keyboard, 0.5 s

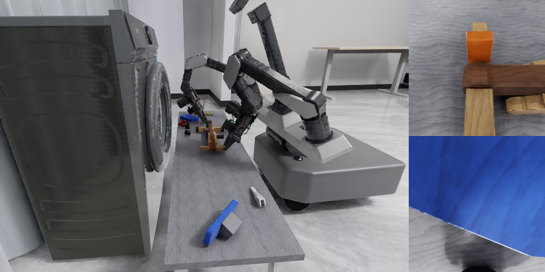R 3 450 1384, 48 87 -12, 23 1 97, 33. L 96 442 953, -52 85 4, -4 -7 100, 19. Camera 770, 0 37 93, 100 1 0

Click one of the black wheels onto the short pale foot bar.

R> a1 r20 x33 L> f11 w1 i6 x19
